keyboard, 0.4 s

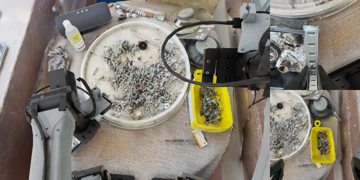R 188 401 200, 4 88 47, 100 -1 -7, 98. L -168 618 110, 0 100 -2, 79 -1 -62, 15. Camera 718, -4 93 35, 100 4 0

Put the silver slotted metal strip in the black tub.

L> a33 f6 s1 q7 x15
